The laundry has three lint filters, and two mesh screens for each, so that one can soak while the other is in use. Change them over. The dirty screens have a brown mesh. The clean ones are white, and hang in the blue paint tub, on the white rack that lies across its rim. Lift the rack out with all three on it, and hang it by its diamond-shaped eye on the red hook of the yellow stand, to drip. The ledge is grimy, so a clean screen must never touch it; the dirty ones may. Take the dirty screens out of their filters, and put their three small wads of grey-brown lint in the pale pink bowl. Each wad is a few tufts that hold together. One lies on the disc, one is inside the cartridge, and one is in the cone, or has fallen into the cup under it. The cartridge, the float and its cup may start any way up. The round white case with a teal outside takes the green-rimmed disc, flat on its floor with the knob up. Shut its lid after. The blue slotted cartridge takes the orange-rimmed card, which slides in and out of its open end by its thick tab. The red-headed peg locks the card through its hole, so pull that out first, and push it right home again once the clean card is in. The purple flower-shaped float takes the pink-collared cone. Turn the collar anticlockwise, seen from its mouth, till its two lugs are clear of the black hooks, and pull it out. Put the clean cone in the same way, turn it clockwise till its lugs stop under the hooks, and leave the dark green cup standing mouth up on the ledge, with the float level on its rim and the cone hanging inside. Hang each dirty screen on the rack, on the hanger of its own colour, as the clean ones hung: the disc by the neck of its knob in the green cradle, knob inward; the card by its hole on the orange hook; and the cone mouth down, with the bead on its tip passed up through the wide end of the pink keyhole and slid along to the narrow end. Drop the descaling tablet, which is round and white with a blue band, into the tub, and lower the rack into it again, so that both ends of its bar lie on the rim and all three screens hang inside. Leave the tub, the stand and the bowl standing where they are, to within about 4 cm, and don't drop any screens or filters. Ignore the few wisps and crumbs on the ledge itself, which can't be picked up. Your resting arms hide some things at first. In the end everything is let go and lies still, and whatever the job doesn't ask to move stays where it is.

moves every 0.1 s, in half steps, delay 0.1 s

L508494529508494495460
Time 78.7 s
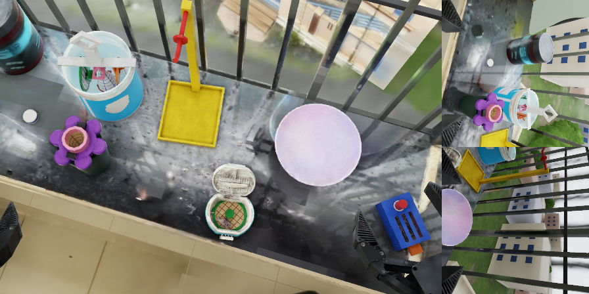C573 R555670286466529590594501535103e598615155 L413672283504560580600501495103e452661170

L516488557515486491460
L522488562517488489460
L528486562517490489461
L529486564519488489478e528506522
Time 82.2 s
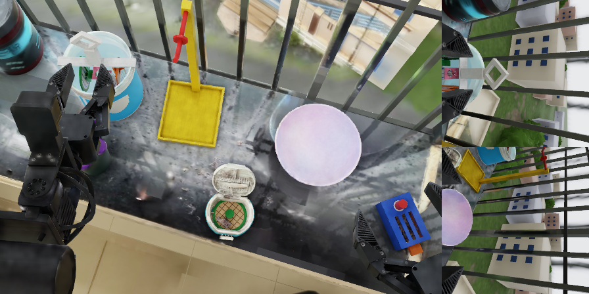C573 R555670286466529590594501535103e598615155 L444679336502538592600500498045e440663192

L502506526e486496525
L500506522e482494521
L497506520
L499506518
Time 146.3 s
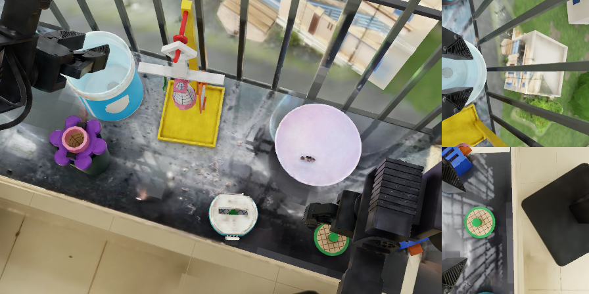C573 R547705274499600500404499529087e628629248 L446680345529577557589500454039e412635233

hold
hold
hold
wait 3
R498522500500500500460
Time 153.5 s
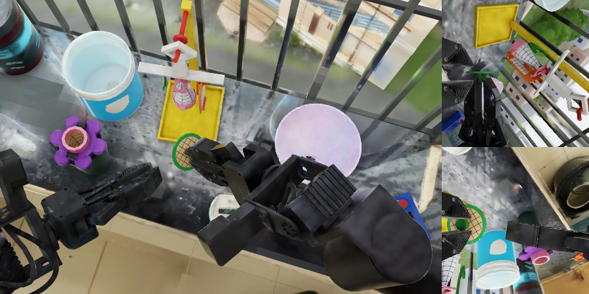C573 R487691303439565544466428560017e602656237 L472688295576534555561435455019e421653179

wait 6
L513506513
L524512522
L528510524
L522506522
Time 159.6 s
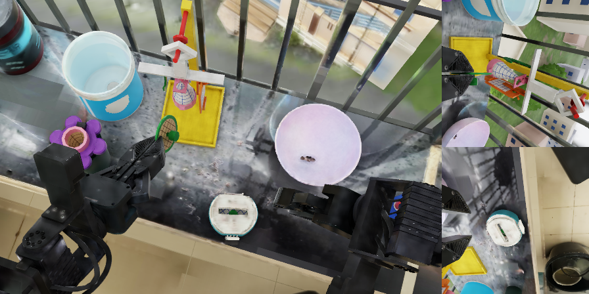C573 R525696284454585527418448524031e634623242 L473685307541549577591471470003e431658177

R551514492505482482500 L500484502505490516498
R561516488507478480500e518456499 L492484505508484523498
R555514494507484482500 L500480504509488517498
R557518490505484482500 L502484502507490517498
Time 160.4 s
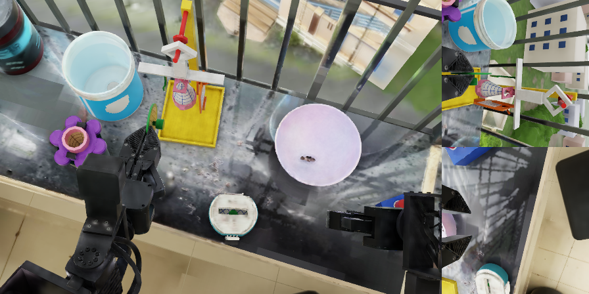C573 R547702279470592523405470496031e641605243 L470680309513549586599499486003e436660176

R569518495505482480500
R569518493503484480500
R573518495503482480500
R573518495503484482500
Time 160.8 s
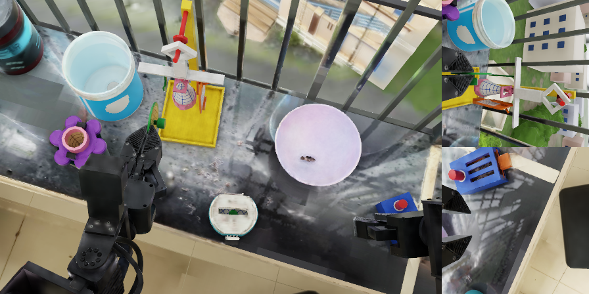C573 R560705278479595523403483483031e642598243 L470680309513549586599500485003e437660176

R546512497503490488500
R540510497501492490500
R540510497501492490500
R542510501503492490500
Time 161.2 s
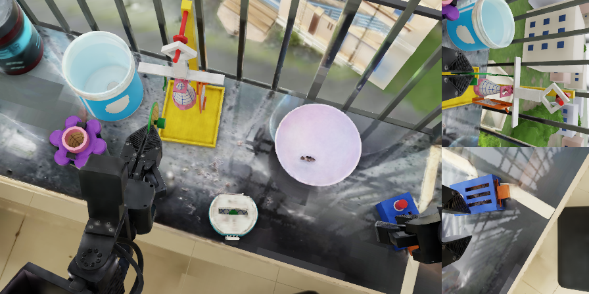C573 R569707277485596523404491474031e642592243 L470679309513549586599500485003e437660176

R532508498503494492500
R528506498500496494500
R522506498500496494500
R520506499500496494500
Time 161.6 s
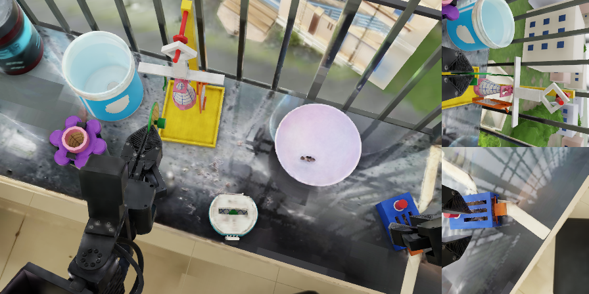C573 R575708277488596524405496470031e642589244 L470679309513549586599500485003e437660175

R518504499
R518504501500498496500
R518504501502496496500
R516504499
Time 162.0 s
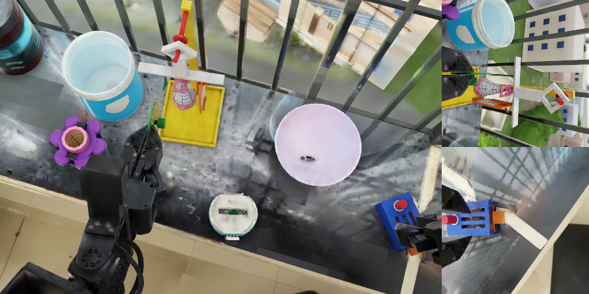C573 R578708277490596524405498468031e642587244 L470679309513549586599500485003e437660175

R510504499
R504502500
hold
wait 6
R502500500500500498540 L501498518500500502498
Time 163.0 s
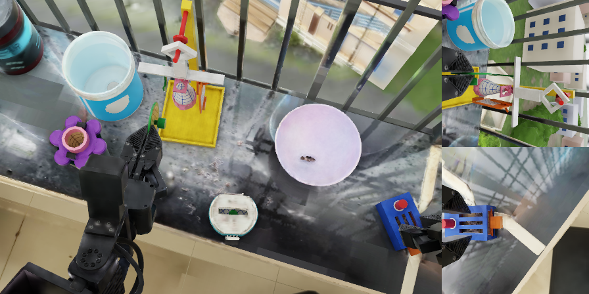C573 R579709277490596524406499467031e642587244 L470679309513549586599500485003e437660176

R502500500500500498540 L502496534500498506498
R497528510500498500537 L499492546502498506498
R495556520500498500518 L503490546504500506498
R495546514498500500508 L500494530
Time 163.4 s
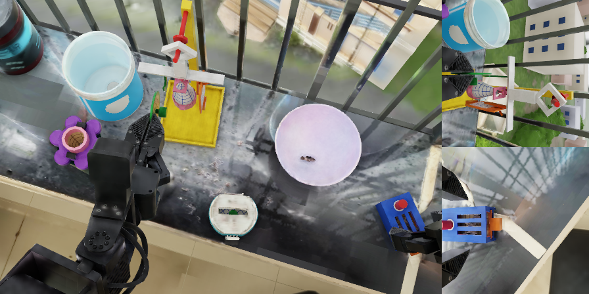C573 R579712278491596525406500466071e642590243 L471679314511549586599503486003e438662182

R495538510 L506496523
R497540514 L507500519
R497528510 L505500514
R498510506 L505500514
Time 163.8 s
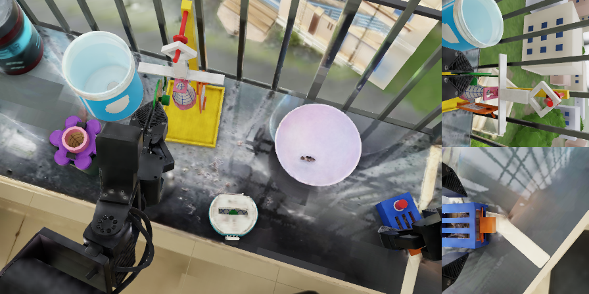C573 R579721280491597524406499466076e642601242 L472678318510549587599504486003e439663187

L507500517
L508500523
L504498526
L502498526
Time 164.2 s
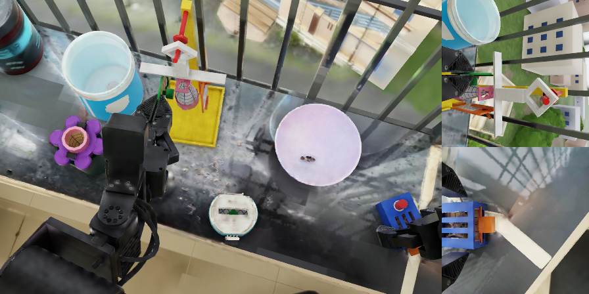C573 R578722280491597524406499466076e641603242 L473679322510549587599504486003e440663190

L502498524
L501500520
L499506512e487496513
L497510508e483496507
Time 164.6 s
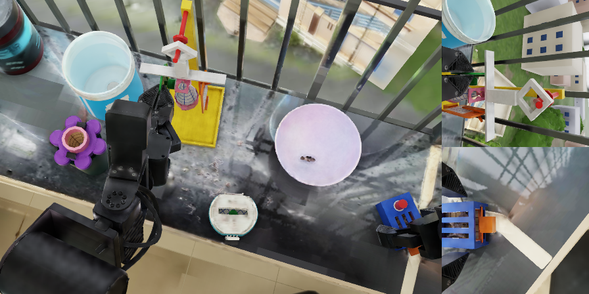C573 R578722280491597524406499466076e641603242 L474678325510548587599504486003e441664194

L496512504
L496510504
L498512502
L498512502
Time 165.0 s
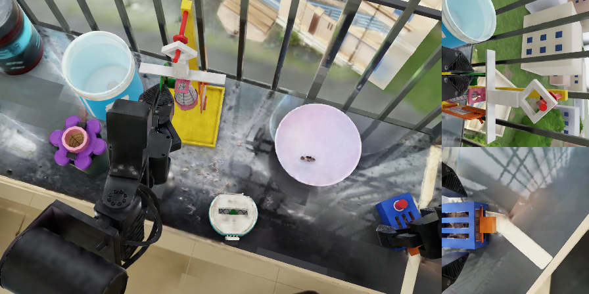C573 R578722280491597524406500466076e641603242 L474680326510548587599504486003e439663195

L498510500
L498506500
L498504500
L498504500
L498504500
hold
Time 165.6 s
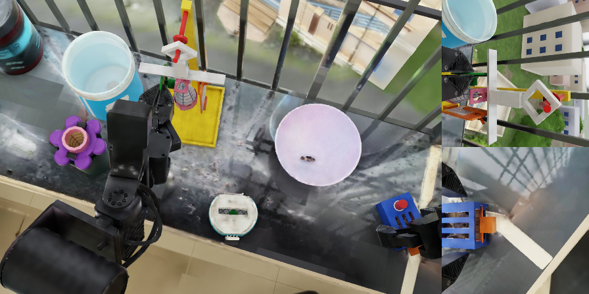C573 R578722280491597524406500466076e641603242 L474681326510548587599504486003e439663194

hold
hold
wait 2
R500500500500500500460 L500500500500500500516
R500500500500500500460 L500500500500500500516
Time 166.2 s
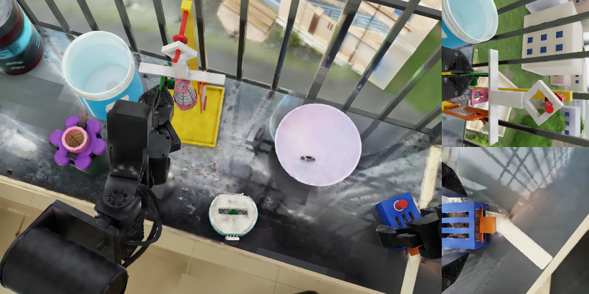C573 R578722280491597524406500466072e641603242 L473681326510549587599504486003e439663194

R500500500500500500460 L500500500500500500514
R500500500500500500460 L500500500500500500506
R500498500500500500460
R500498500500500500460
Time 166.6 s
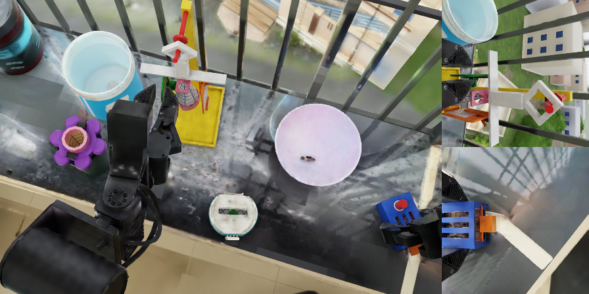C573 R578722280491597524406500466056e641602242 L473681326510549587599504486017e439663194

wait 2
R496472498 L499492484
R490444497 L496482470
R464446493502492500490 L499480464500502498500
R443464488504486502490 L501486464500504498500
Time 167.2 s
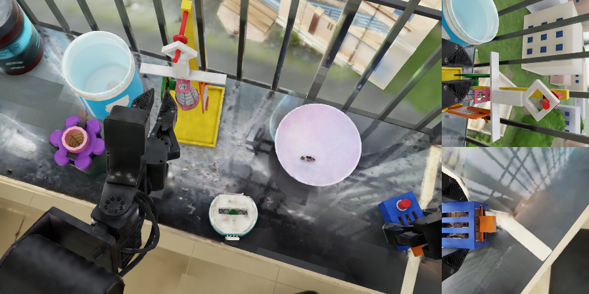C573 R577715280492597524406500466056e642599243 L473679323510549587599504486018e438663192

R425474479502486504490 L501488464500506498500
R453484487500492504490 L500494476
R447484488500490504490 L506498478500510496500
R441480488500486502490 L514498473501518492500
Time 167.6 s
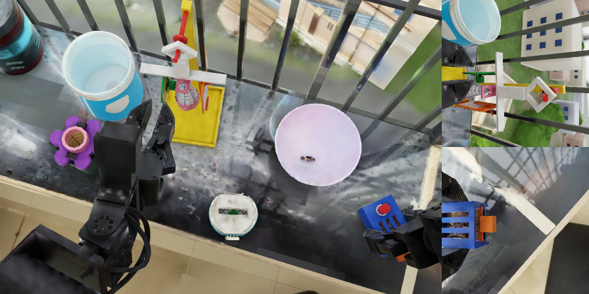C573 R567711277489597524409500458056e641604243 L474677318515548586598502482018e435661187

R419476484500484506490 L510500469500522494500
R444482494502490504490 L506502478500514496500
R442482498502490504490 L505502480500514496500
R436480497500486504490 L516500479500520494500
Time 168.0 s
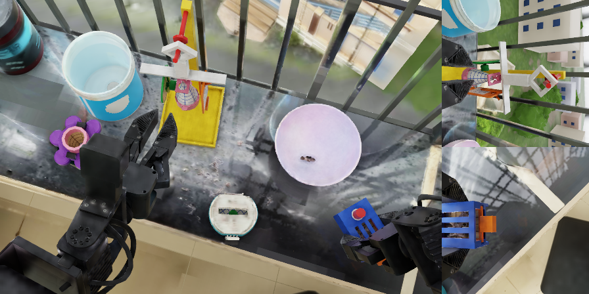C573 R556707275486596523413499450056e637615244 L476676313528546584595498469018e429658183

R422476500500482506490 L510504477500522494500
R448484504500488504490e467554514 L505506484498514496500
R445484508500490504490e459554519 L503508484498514498500
R439480510498488502490 L513502483500520494500
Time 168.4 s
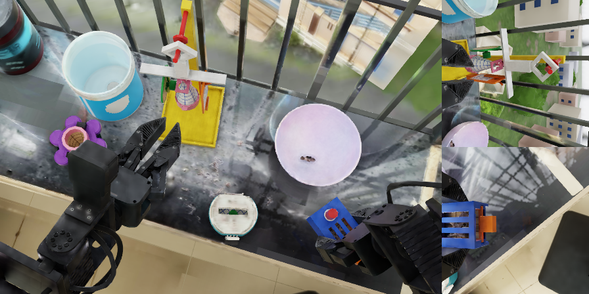C573 R544703274482596521419497442056e630626248 L479676309541545579590494457018e423655180

R423474512498484504490 L509502481500522494500
R447482512500488504490 L505506486500514498500
R449484514498488502490 L503504488500514498500
R441482516494486502490 L511502485500520494500
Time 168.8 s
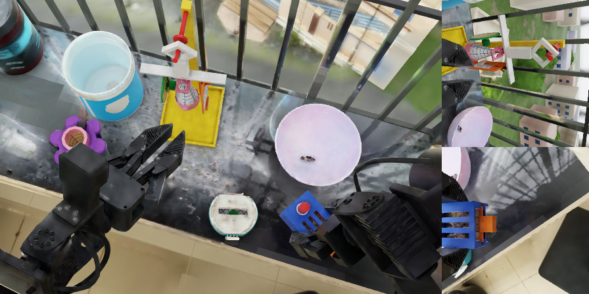C573 R533699276479596518424495435056e621634254 L482676306553542573583491445018e418651180

R426476525496484504490 L509502485500522496500
R450482520498488502490 L505502492500514498500
R450484520496490502490 L507500492500514498500e493496508
R442484524492488499490 L513498487500520494500
